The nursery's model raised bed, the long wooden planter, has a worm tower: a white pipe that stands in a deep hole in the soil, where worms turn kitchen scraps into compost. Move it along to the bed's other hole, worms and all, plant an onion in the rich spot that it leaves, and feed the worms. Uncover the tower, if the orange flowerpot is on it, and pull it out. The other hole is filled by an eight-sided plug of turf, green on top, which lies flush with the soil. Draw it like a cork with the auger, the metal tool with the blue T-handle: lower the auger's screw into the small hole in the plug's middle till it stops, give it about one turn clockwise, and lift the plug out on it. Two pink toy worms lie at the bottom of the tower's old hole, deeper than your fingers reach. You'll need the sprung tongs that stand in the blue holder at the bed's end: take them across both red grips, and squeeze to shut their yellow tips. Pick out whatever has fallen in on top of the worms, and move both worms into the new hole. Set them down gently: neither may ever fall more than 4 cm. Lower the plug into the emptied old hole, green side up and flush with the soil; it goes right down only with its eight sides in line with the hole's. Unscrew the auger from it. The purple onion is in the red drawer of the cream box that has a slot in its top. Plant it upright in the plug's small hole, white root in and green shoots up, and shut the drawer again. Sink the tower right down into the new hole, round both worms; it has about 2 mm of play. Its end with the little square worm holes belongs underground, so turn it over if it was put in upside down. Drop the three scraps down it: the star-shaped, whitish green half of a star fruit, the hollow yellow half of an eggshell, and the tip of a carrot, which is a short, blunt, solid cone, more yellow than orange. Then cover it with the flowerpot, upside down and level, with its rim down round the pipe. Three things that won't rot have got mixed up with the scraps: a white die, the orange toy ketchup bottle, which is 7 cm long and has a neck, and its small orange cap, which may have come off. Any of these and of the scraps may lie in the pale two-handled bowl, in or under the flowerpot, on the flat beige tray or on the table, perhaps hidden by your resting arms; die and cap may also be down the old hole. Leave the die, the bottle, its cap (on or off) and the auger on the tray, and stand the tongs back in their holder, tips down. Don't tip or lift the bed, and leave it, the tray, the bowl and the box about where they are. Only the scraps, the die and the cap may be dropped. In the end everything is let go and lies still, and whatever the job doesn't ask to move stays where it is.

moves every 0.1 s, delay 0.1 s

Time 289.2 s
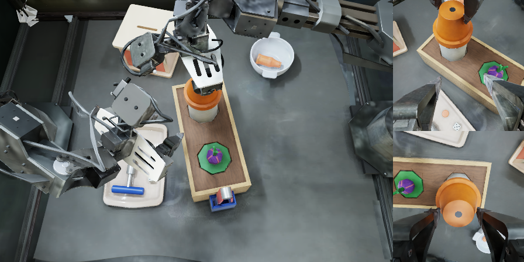C569 R497624325498600501523501403050 L482626303552563557575497434057

R502495501 L498504500
R501495502 L499503500
R501495501 L499505500
R502494501 L499504500
R501495502 L499504500
R501495501 L499504501
R502495500 L499503500
R501494501 L499504500
R502495501 L500503499
R502495501 L499503500
R501494501 L499503500
R502497501499500502490 L500503500
R502499501497500504490 L500503500
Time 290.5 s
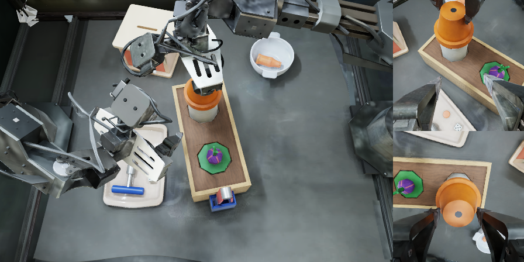C569 R497624325498600501523501403050 L482626303552562558575498434057

R502502501498501504490 L499504500
R502500504499501504490 L499503500
R502504503500501503490 L499504499
R502508503 L499503500
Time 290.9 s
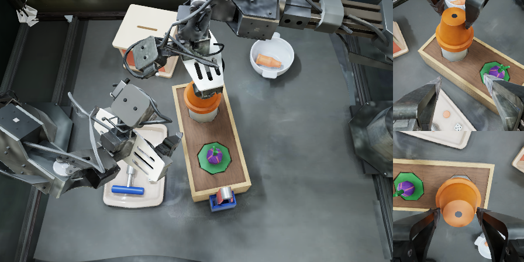C569 R497627324496600499523500403050 L482626303552562558575498434057

R502507503 L500503499
R502506503 L499503500
R503506504 L500503500
R502505503 L500503500
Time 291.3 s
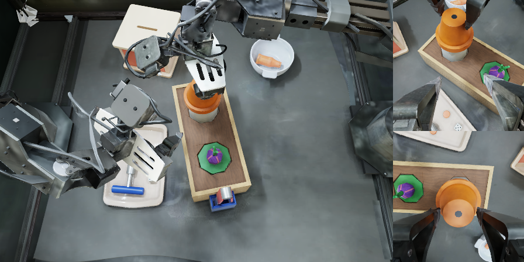C569 R497627324493600499523500403050 L482626303552562558575498434057

R502506503 L499503500
R502505503 L499504500
R503507503 L500503499
R503506503 L500504500
R502506503 L500504500
R502506504 L499503500
R502507503 L500503500
R502507503 L500504500
R502507503 L500503500
R503502503 L500503500
R502496504 L500503500
R503491503 L500503500
R502487504 L500503500
R501489503 L500503500
R500490502 L500503500
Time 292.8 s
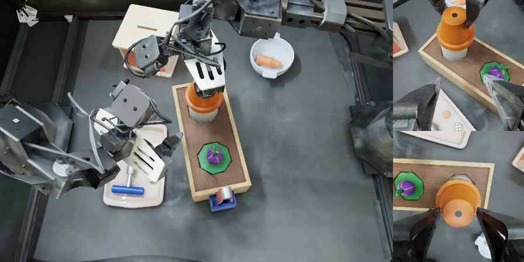C569 R498627325496600498523499403050 L482626303552562558575498434057

R500491502 L500503500
R500491502 L499504500
R500492502 L499504500
R500492501 L499504500
R500492502 L500503499
R500492502 L500503500
R500492502 L500502501
R500492502 L500502500
R500492502
R500492502 L500502500
R500492502
R500491502 L500502500
R500493502
R501494501
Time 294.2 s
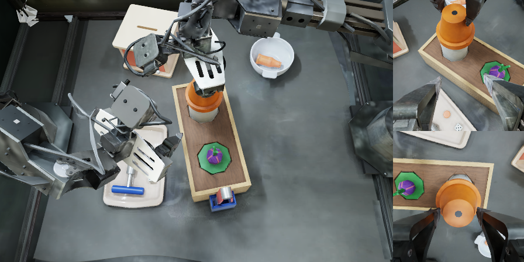C569 R498626325496600498523499403050 L482627303552562558575499434057

R501493501
R500493502
R501494501
R500493501
R500493501
R501493501
R500495501501500504490
R499497500501500507490
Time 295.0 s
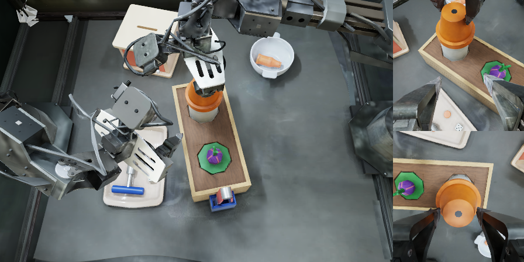C569 R497626325496600498523499403050 L482627303552562559575499434057

R501499501501500506490
R502501501501500504490
R503504501
R502507500
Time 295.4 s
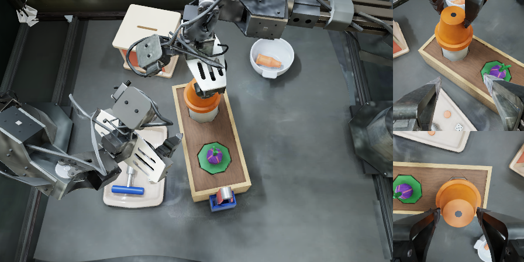C569 R497628325491600499522501403050 L482627303552562559575499434057

R502503500
R502497499
R502498500
R502498501
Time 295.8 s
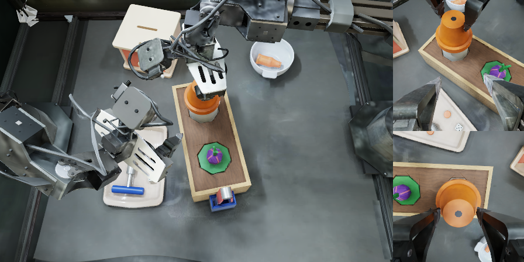C569 R497630325491600499522501403050 L482627303552562559575499434057

R501498500
R501498500
R501498500
R501497500
R502498500
R502498500
R502498500
R501497500
R502498500
R502497500
R502498500
R502498500500500500514
R502498500500500500510
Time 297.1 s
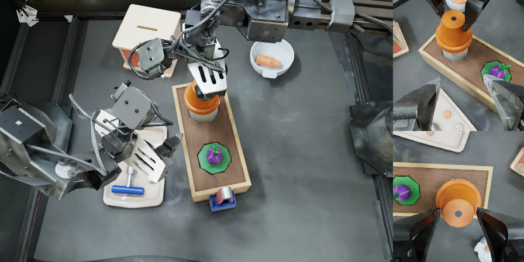C569 R497630325490600499522502403051 L482627303552562559575499434057

R501498500500499500507
R501498500
R501498500
R501498500
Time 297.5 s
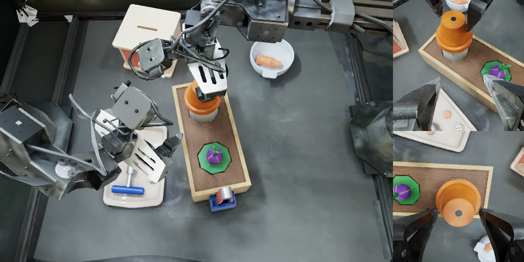C569 R497630325491600499523502403058 L482627303552562559575499434057

R501498500
R501497500
R502487500
R503477500
R505469502500501502500
R508468506
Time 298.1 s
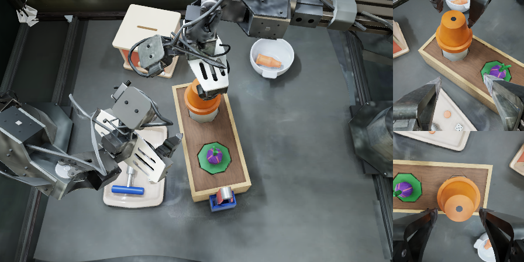C569 R498627325492600499523501403058 L482627303552562559575499434057

R517479516499503505500
R527491526498506506500
R537504536497508507500
R543511541496509508500
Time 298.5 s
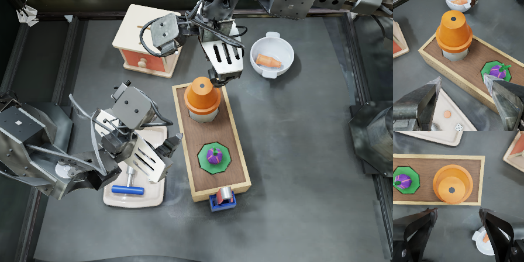C569 R505622331487599498519501402058 L482627303552562559575499434057

R548519545496511509500
R550525547497513509500
R549533546499514508500
R548540543499515507500
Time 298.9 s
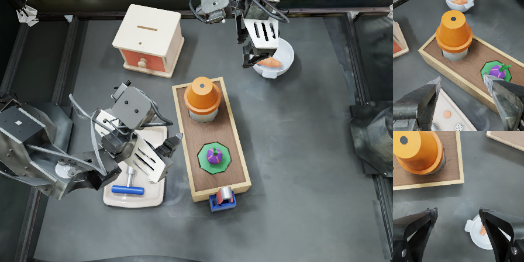C569 R521630347477597497505499400058 L482627303552562559575499434057

R546546541500516507500
R545550541501517507500
R541549537502517506500
R538546534502516505500
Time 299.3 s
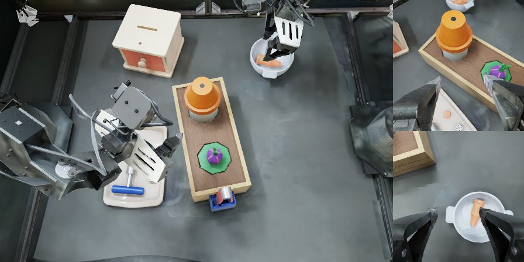C569 R538645362469595504487500401058 L482627303552562559575499434057

R529535525501512504500
R521526517500509503500
R511517507499505501500
R505511501
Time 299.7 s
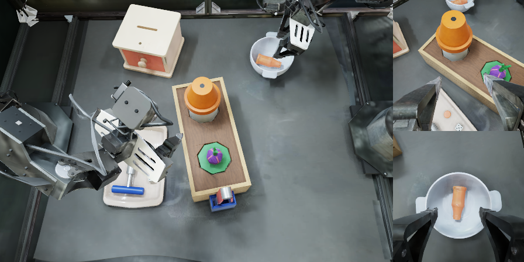C569 R547655371464593511473501404058 L482627303552562559575499434057

R503509497
R502508497
R502508498
R502508498
R502507498
R502507498
R502508497
R502507498
R502507498
R502508497
R502507498
R502507497
R502507498
R502507497
R502507498
R502507498
R502507498
R500514497498500498485
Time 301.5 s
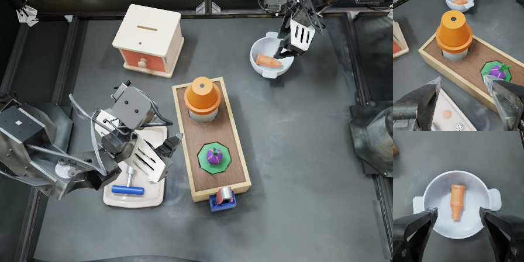C569 R548656371464592512472501404058 L482627303552562559575499434057

R499521496498500498485
R496529496498500498492
R493532496
R491534496
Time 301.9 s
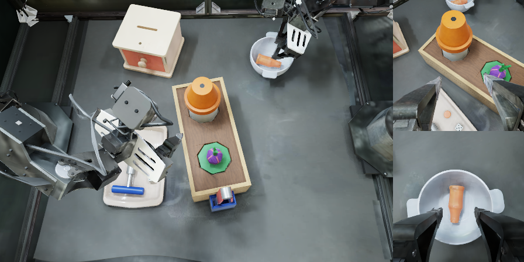C569 R547661372464593512471501404044 L482627303552562559575499434057

R491533497
R493531497
R494527496
R497518496
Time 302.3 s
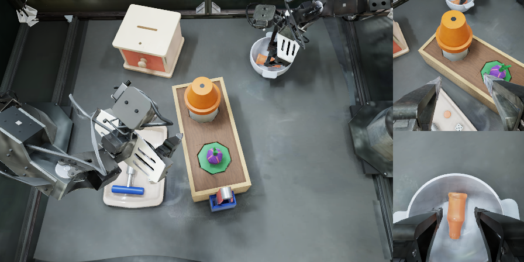C569 R543670372464593512471501404044 L482627303552562559575499434057

R500510495
R501507495
R501506496
R501506495
R501506495
R501506495
R501506495
R501506495
R501506495
R501506495
R501506495
R501506495
R501506495
R501505495
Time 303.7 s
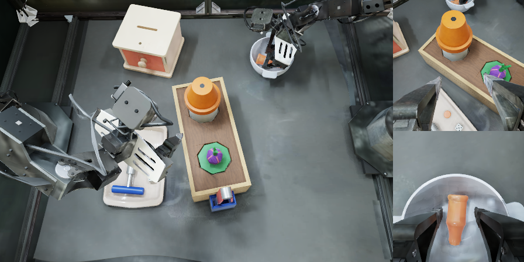C569 R543672372465593511471501404044 L482627303552562559575499434057

R500505496
R501504496
R501505496
R501504497
R501504496
R501504496
R500504497
R501504496
R501504496
R500504495498499499464 L493500498500504505500
R501504496499499499464 L486499496500507510500
R500504496499499499478 L471498491500513518500
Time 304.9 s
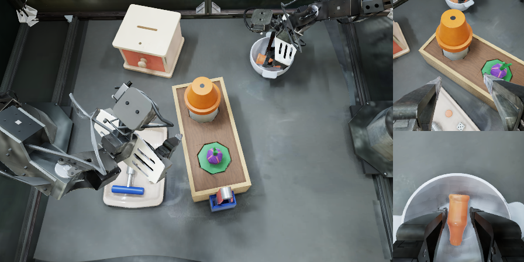C569 R543672372465593511472501404029 L481627303551564558574502432057

R501504497499500499481 L457498487500517525500
R501504497499500499482 L448498484498522530500
R500504496499499499482 L443498482496525532500
R501493497 L442499483495528532500
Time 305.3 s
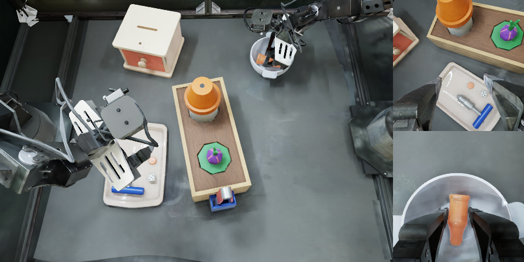C569 R543672372465593511472501404027 L467626299541577548551524418057

R501482497 L443500482493529531500
R500463498 L445500482492531529500
R497448501 L446500482490532527500
R491443499 L446500482488533524500
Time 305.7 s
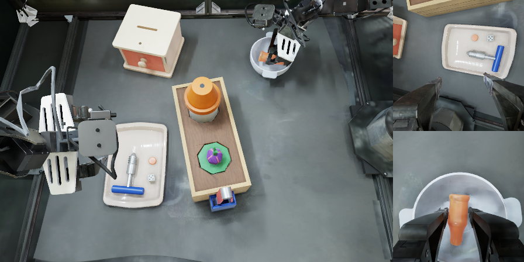C569 R544666371466594509472499404027 L448625293525592530505530405057

R486444497501499501490 L447500482487534523500
R466449489501497501490 L450500483486533520500
R449453483500495501490 L454500484486532517500
R436456478500494501490 L464501487489524513500
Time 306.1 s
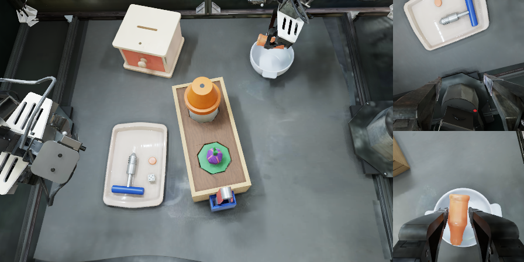C569 R537647370465593509472499404027 L430624288509599510458513410057

R432459477500494500490 L474502490491517509500
R431463475501494500490 L485503493495509506500
R430465474501494500490 L493503495497504503500
R429471467501494501490 L497503497
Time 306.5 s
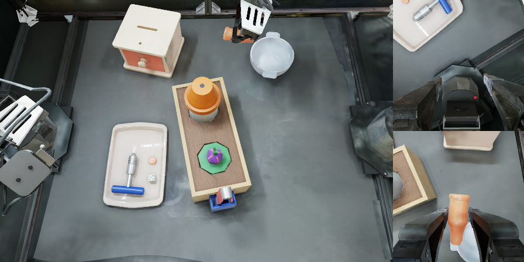C569 R513633362464593507479500402027 L422623286502600500441501419057

R429478463500494501490 L498503497
R431487458500494501490 L498504497
R433493455500495500490 L498503497
R438500454501495500490 L498503497
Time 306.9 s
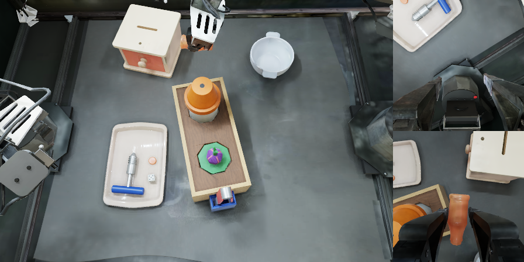C569 R489627350464593505485499401027 L422623286501600500440501420057

R442503453501495501490 L498503497
R449516453501496501490 L498504497
R455525453500497502490 L498503497
R464535453500497502490 L498504497
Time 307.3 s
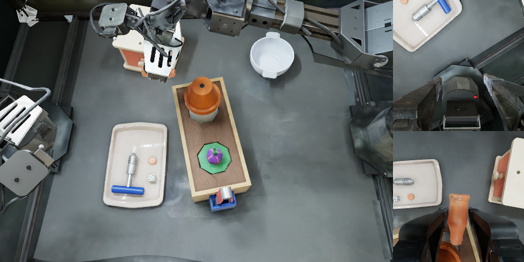C569 R469632335464593503490500400027 L422623286501600500440501420057

R470541456501497502490 L498504497
R474544457501498502490 L499503497
R475545459 L499503497
R480543467 L499503497
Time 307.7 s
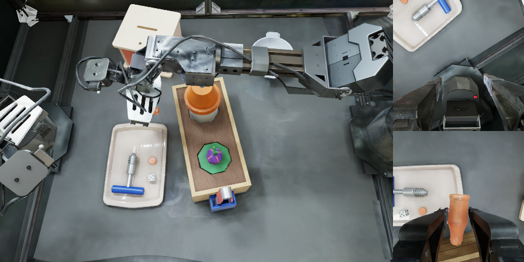C569 R459650320465594503493500400027 L422623286501600500440501420057

R484539477500499503490 L498503497
R490532489 L498503497
R494529497 L498503497
R497526498 L499504497
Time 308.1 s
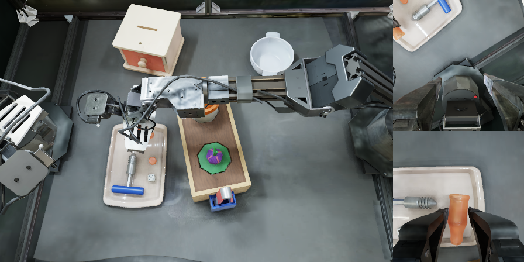C569 R454665313464593502494500400027 L422623286502600500440501420057

R498521498 L498504497
R498510499 L499504497
R500503498 L500502498
R499497499 L499503498
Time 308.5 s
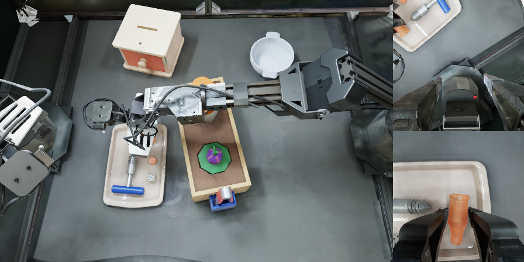C569 R453673313463593502494500400027 L422624286501600500440501420057

R500498499 L500502498
R500497499 L500503498
R500497498 L500502497
R500497499 L500502498
R500497499 L500502498
R500497499 L500502498
R500496498 L500503498
R499496498 L499502498
R500497499 L500502498
R500497499 L500502498
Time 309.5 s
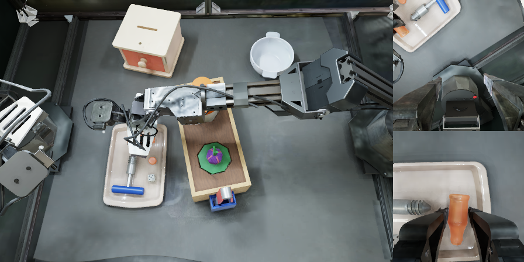C569 R453673313463593502494500400027 L422624285501600500440500420057

R500497499500500500514 L500502498
R500497499500500500514 L500502499
R500497499500500500510 L500502498
R499495498 L500502498
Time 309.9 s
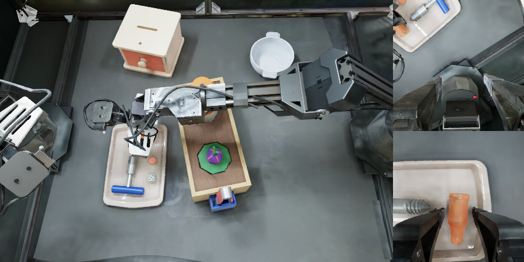C569 R454673313464593502494500400038 L422624285501600500440500420057

R498495499 L500502498
R498494499 L500502499
R499494498 L500502498
R498494498 L499502498
R498494498 L500502498
R500484498 L500502499
R501471499 L500502499
R506453497 L500502498
R510433496500499502500 L500502498
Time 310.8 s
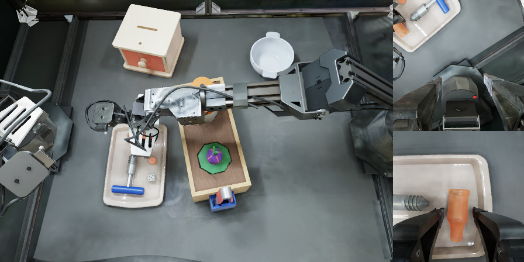C569 R455673313467594502494500400039 L422624285501600500440500420057

R524419491500498501500 L500502499
R539419487500497498500 L500502498
R547417485501496498500 L500502498
R551420483501495497500 L500502498
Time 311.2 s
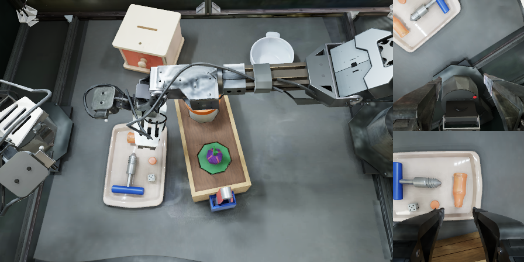C569 R465652311470595502495500400039 L422624285501600500440500420057

R552421484500495497500 L500502498
R553423485500495496500 L500502499
R558429486500495495500
R563436486501495495500 L500502499
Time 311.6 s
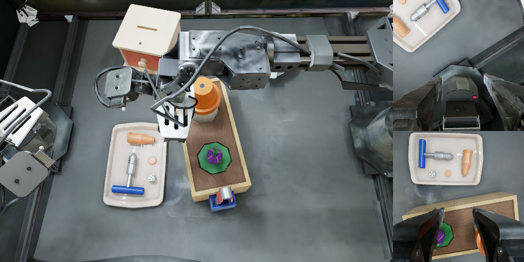C569 R483628306476597500500500400039 L422624285501600500440500420057

R572451485501493495500 L500502499
R578463485501491495500 L499502498
R580482488501491495500
R581498490501491495500
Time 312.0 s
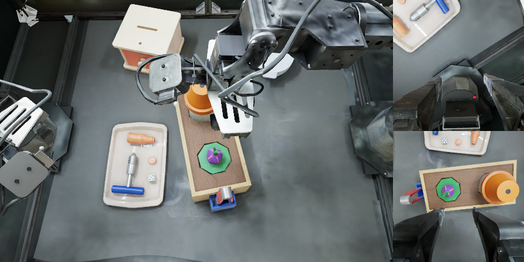C569 R507614301484599499508501400039 L422624285501600499440500420057

R581507490501490495500
R581513490501490495500
R581516490501490494500
R581517490501489494500
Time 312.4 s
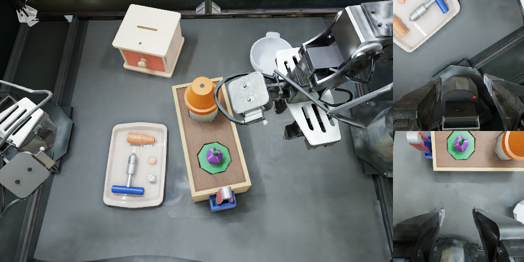C569 R536616297491600499520501402039 L421624285500600500440500420057

R578517492502490494500
R575517492501490494500
R557514494501493495500
R540511496501495496500
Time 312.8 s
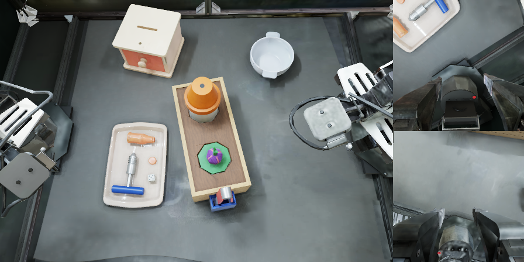C569 R562621293496600499531500405039 L421624285500600500440500420057

R521508498501498497500
R509505499
R503504500
R502503500
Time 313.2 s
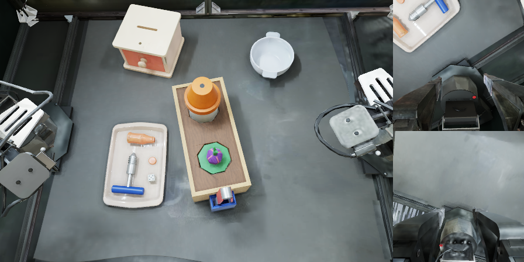C569 R569623292497600499534500406039 L421624285500600500440500420057

R501503500
R501503499
R501503500
R501503499
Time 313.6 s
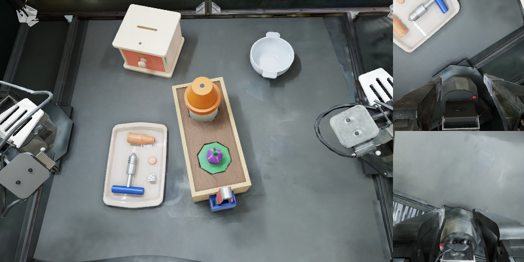C569 R569623292498600499534500406039 L421624285500600500440500420057

R501503499
R501503499
R501503499
R501503499
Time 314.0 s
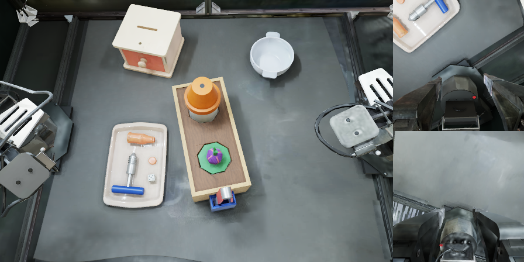C569 R569623292498600499534500406039 L421624285500600500440500420057

R501503500
R500503500
R501503499
R501503499
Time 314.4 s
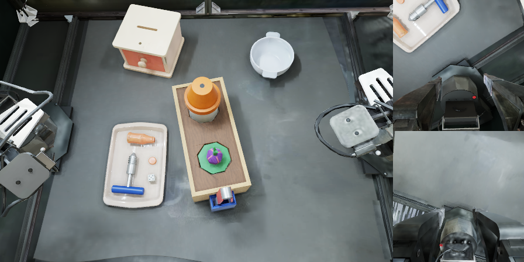C569 R569623292498600499534500406039 L421624285500600500440500420057

R501503499
R501503499
R501503499
R501503500
R501503500
R501503499
R501503499
done
